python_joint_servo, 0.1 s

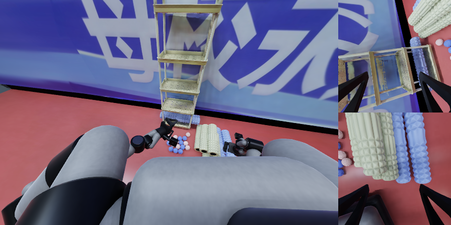R joints 30 13 30 -125 15 79 -7, 333 -380 294, 30 -9 -95, -38 -92 -4, 89. L joints 12 60 -31 -133 -66 -5 -5, 418 27 475, 62 -72 -32, -21 24 -95, 89. Torso joints 240. Base. Camera 62 60 968, 70 0 -72, 0 -100 0
right.servo_j([0.532, 0.234, 0.531, -2.175, 0.264, 1.371, -0.115])
right.gripper.move(0.089)
left.servo_j([0.206, 1.056, -0.547, -2.326, -1.144, -0.090, -0.086])
left.gripper.move(0.089)
torso.move(0.240)
base.move(0.000, 0.000, 0.000)

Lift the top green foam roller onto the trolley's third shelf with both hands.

base.move(0.010, 0.000, 0.017)
